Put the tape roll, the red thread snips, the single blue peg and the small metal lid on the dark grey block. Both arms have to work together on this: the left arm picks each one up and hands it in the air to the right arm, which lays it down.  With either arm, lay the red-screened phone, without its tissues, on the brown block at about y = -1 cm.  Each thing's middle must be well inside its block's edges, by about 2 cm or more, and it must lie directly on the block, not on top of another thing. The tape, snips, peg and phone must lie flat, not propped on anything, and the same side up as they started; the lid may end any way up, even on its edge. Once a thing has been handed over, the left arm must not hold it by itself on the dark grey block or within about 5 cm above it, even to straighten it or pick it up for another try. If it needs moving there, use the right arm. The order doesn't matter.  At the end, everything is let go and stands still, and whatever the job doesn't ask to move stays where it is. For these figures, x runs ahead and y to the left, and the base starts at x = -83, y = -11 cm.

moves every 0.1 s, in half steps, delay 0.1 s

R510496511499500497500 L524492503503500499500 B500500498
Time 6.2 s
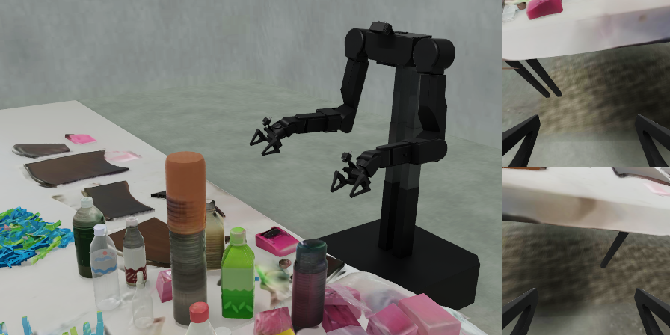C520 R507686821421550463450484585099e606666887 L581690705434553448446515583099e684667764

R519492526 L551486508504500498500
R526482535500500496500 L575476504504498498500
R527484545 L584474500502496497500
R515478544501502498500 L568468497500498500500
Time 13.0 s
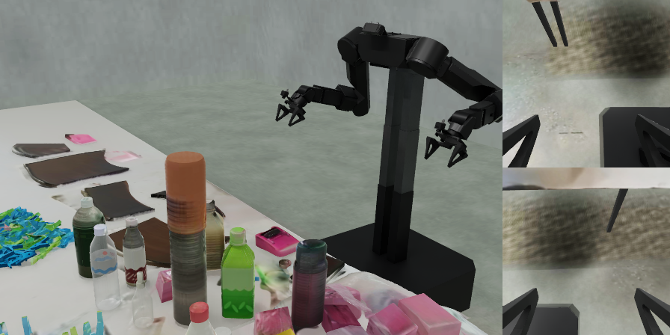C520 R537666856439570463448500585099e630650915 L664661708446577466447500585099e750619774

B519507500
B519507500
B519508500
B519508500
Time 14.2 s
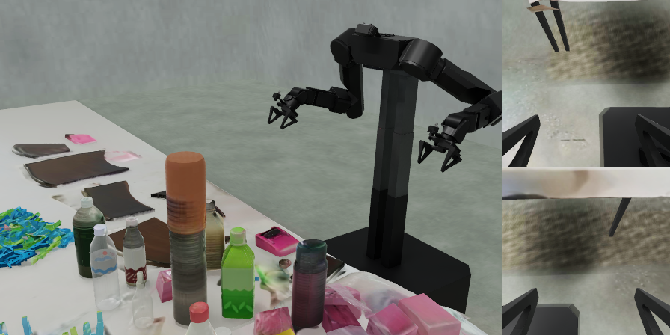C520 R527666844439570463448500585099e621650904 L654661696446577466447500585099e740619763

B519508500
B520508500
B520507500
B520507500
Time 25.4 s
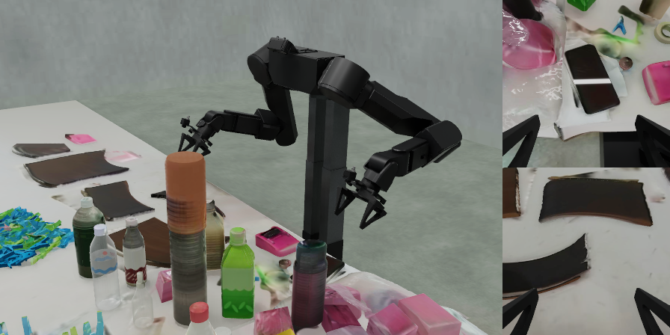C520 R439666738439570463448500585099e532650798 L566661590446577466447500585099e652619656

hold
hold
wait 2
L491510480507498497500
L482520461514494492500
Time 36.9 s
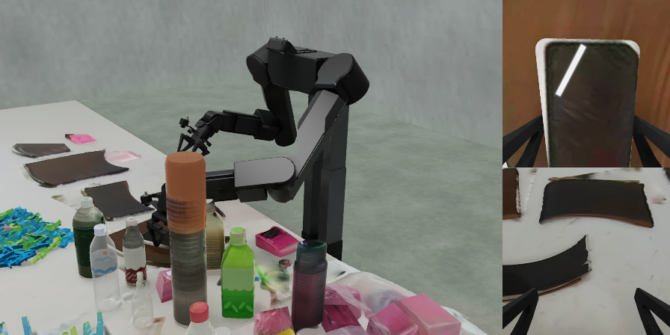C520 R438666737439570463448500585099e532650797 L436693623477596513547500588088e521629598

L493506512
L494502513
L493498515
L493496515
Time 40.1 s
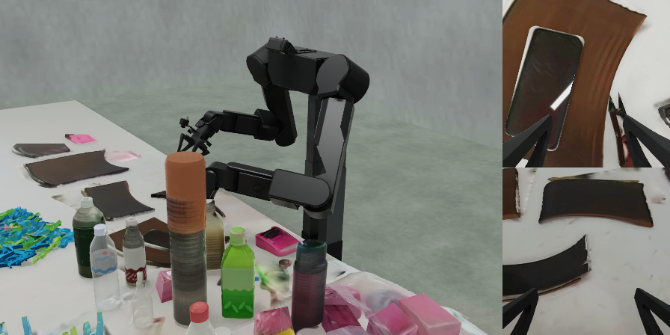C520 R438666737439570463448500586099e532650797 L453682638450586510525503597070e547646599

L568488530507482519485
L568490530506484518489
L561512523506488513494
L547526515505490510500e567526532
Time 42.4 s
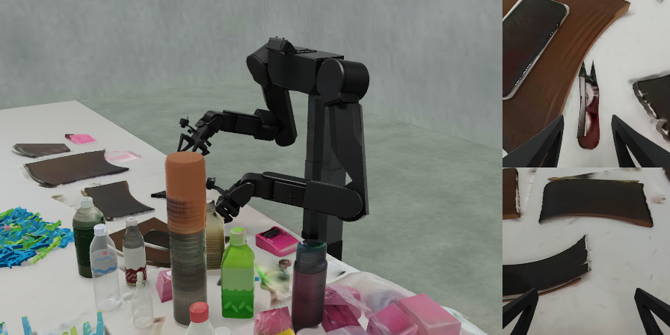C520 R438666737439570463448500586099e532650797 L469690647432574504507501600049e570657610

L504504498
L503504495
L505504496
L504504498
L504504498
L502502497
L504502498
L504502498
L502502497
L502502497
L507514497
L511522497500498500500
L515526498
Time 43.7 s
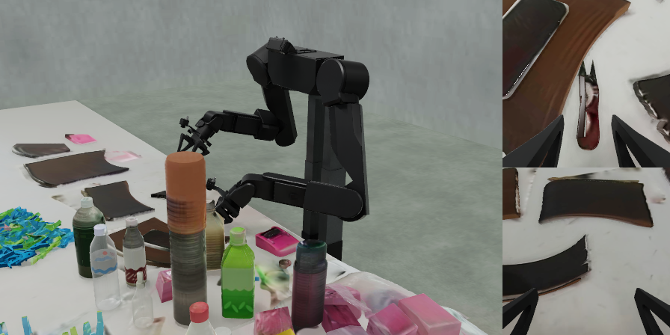C520 R438666737439570463448500586099e532650797 L469691647432573504507501600049e570657610

L513524498
L506520494
L505520496
L507518497
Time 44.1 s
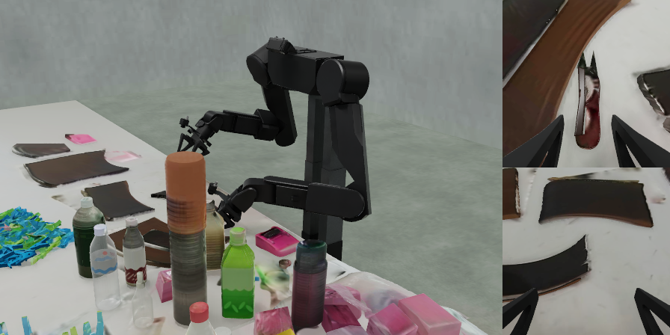C520 R438666737439570463448500586099e532650797 L470694647432573504506501600049e572658611

L507516500
L504514500
L504514500
L504512500
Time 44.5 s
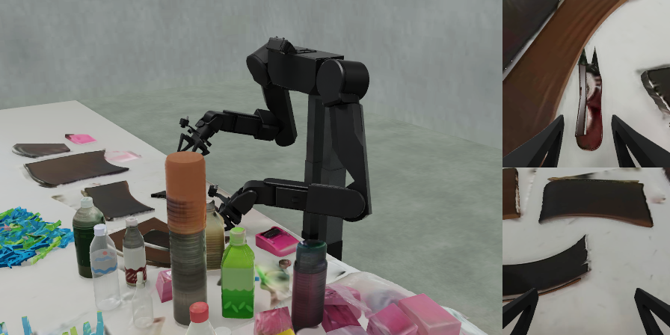C520 R438666737439570463448500586099e532650797 L470696647432573504506501600049e572658611

L504510500
L506510501
L506508501
L503506502
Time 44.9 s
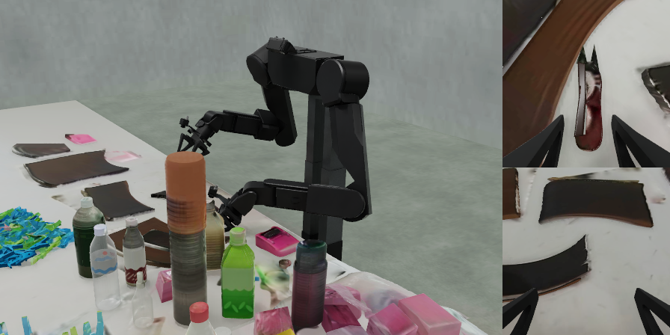C520 R438666737439570463448500586099e532650797 L470697647432573504507501600049e572658611

L503504502
hold
hold
hold
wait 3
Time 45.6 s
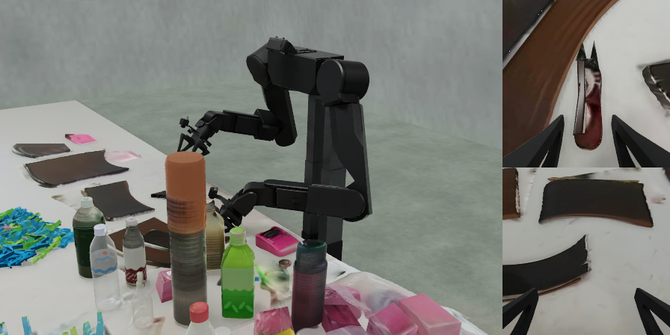C520 R438666737439570463448500586099e532650797 L471698647433574504507501600049e572658611

hold
L500500500500500500492
L500500500500500500492
L499498497500498500485
L499498497500498500485
L498498499500500500485
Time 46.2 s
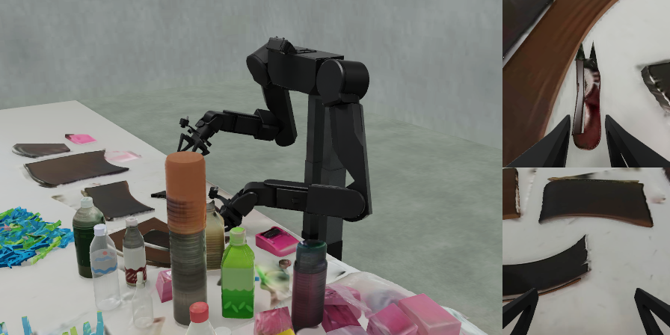C520 R438666737439570463448500586099e532650797 L471698647432574504507501600031e572658611

L498498499500500500485
L498498496500500500486
L497498498500500500487
L498498496500498500492
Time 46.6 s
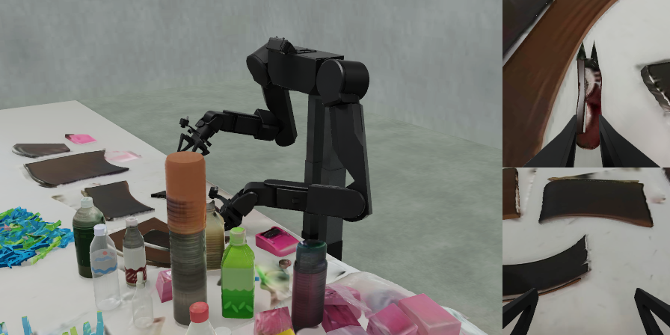C520 R438666737439570463448500586099e532650797 L471698648432574504507501600021e572658611

L498498496500498500492
R502500492498492499500 L497472498500500500492
R502500485498484499500 L498448499
R501498479500476500500 L492444498498514503490
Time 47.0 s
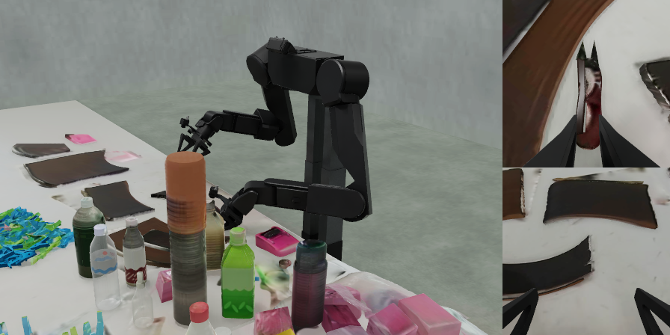C520 R439665736441570460445501583099e531649798 L472697648435576504506500600021e572657610

R504500474498470499500 L489450495499528506490
R507502462498466499500 L484454483495532504490
R509502451498466499500 L485454486493534503490
R511498436497466498492 L482448496495536504490
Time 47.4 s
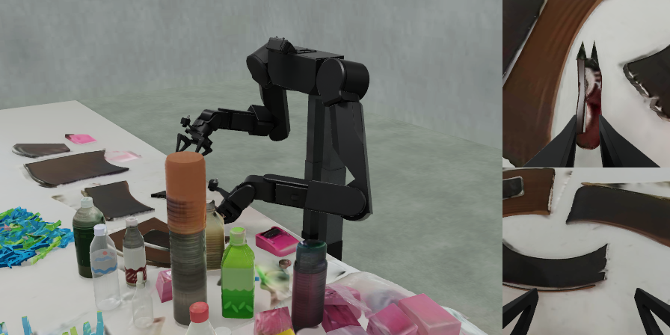C520 R441664729451569447428501569099e524645803 L472691648438576516525500597021e570653603

R509490428497466501492 L479444496495534504490
R505494454497478501493 L481458493495520504490
R509496454498480499485 L482458496497520505490
R515496441498472499485 L485454505499530502490
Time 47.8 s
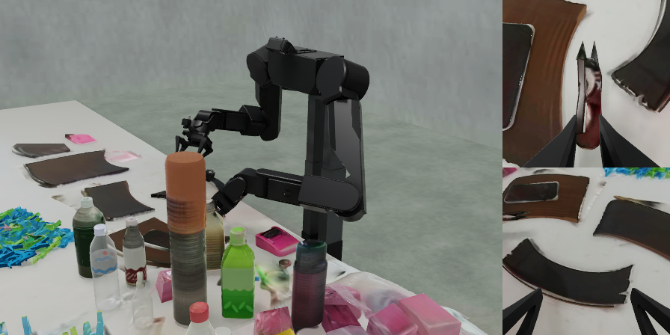C520 R443662718462567437415502553086e514646803 L469683649442576528544500590021e564646595

R510492445497476501491 L480458490495520504490
R507492450499480502485 L473456483494518506490
R518494440498472499492 L486464496497528501490
R514492447497476498492 L485472491496520500490
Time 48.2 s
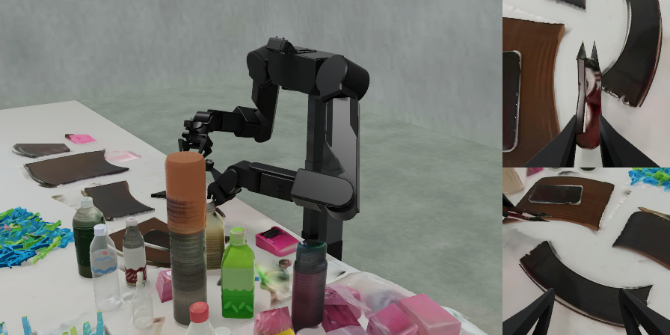C520 R447660707474566430407503537063e506647801 L468676652449576540561500579021e559641591

R507490450499478502487 L478470482494518501490
R518494440498472499492 L488474493497528501490
R513492445498478499496 L485478486494520501490
R508490449499478502500 L481474481494518501490e471474487
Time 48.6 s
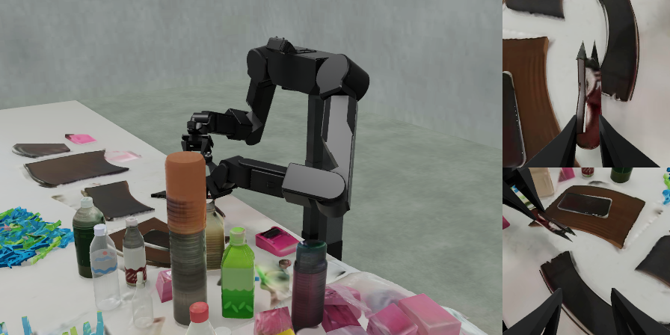C520 R451658696487565425402503520050e495648796 L467671653457577548575500567021e553636587

R519490439498470499500 L488474493498528499490e462472489
R510492452498478499500 L480476490499518502490
R505490454497480501500 L475474487496520502490
R518496452499474497500 L486476503497528501490
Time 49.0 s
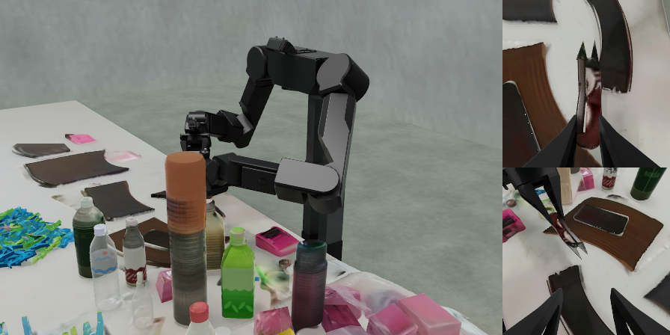C520 R454655686499564423400502503049e485649790 L466668650467578553584499554021e548630584

R511494455498478499500 L477478503496520502490
R502494462496482500500 L479476504501518503490
R512502465498480496500 L488484504500520500490
R510504464499484497500 L485484502497516501490
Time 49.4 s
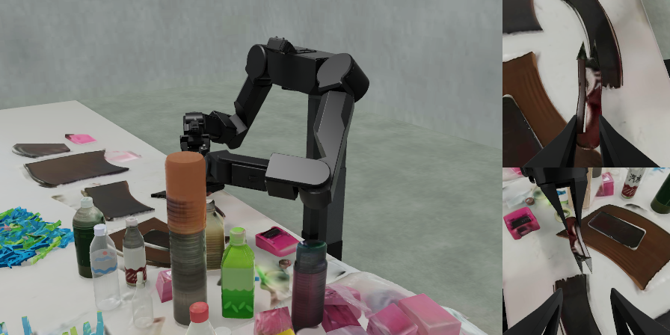C520 R456654680511563423401501487049e477648785 L466665650476578557592499540021e542626583

R503498469498488499500 L483482504499512502490
R506504475498492496500 L489484507501512503490
R505510480499494497500 L489488507501510503490
R506510478498494499500 L489488507499508502490
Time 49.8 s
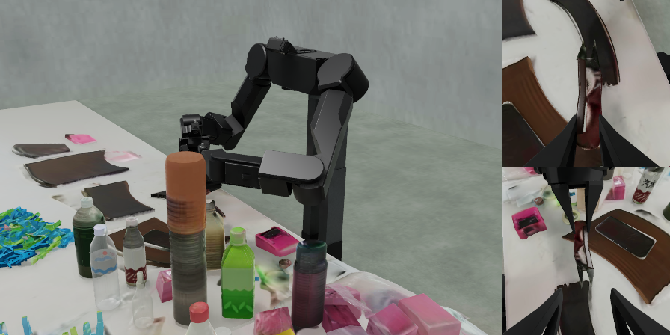C520 R457654675517563424402502479049e473648780 L465664650482579559595498532021e538623583

R506508478 L489486507501508503490
R504508479498496499500 L489484507500510504490
R504508482499494497500 L490486505501508503490
R499504486 L489486507
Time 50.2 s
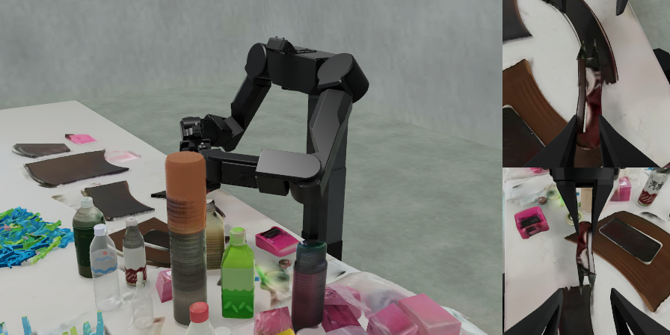C520 R459656673520563425403501476049e473649778 L465664650485579560596498527021e536622583

R499500490 L489490507
R504500490 L490490508
R504500490 L492488509
R504500490 L492488509
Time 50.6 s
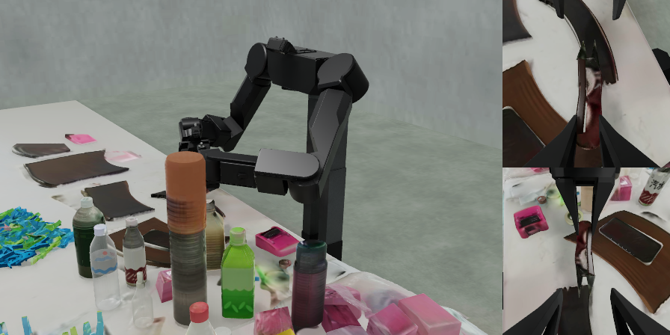C520 R458656673520563425403502475049e472649778 L464664650485579560596498526021e535621583

R504500490 L492488509
R504500490 L492488509
R501498494 L492488509
L494490506
L496496502
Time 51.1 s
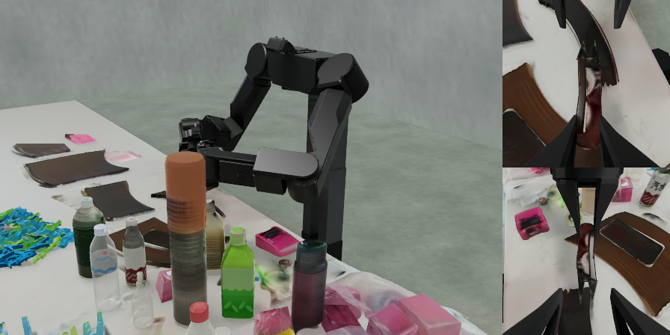C520 R458656672521562425403502475049e472650777 L464663651485579560597499526021e534621584

hold
hold
R505510484497498501500
R508518472
R508520472498498499500
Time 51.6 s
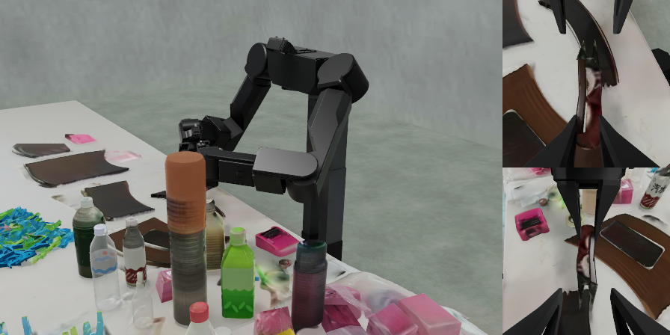C520 R459657670521562424403502474049e472650776 L464662651485578560597499525021e534621584

R505514480
R500514484
R503514483500498500500
R504512486
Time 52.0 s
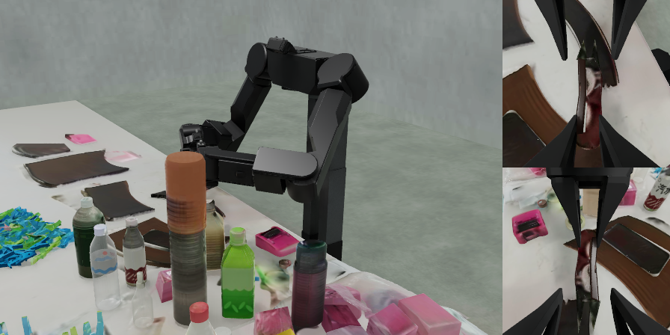C520 R460660666523561424404502473049e473652772 L463662651485578560597499525021e534621584

R499510490
R502510489
R503510488
R502508492
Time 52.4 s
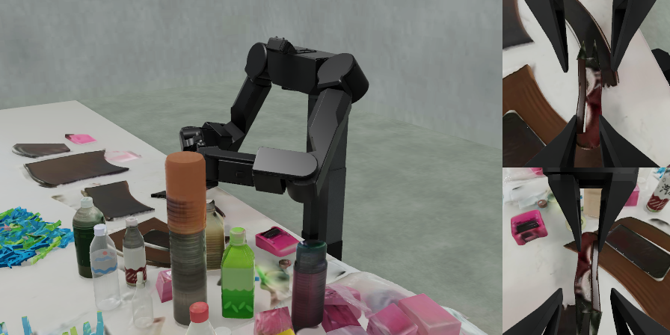C520 R461661664523561424404502472049e473653770 L463662651485578560597499525021e534621584

R499504497
R499504497
R499504497
hold
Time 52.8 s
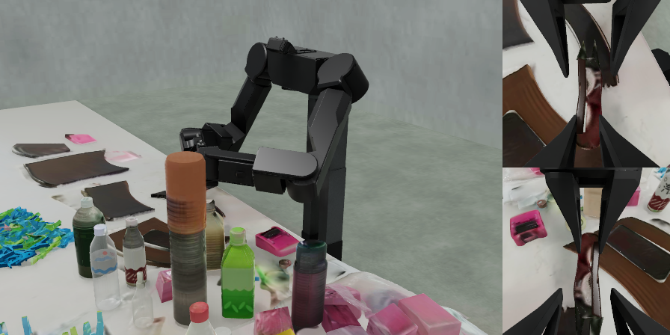C520 R461662663523561424404502472049e473654769 L463662651485578560597499525021e534621584

hold
hold
hold
hold
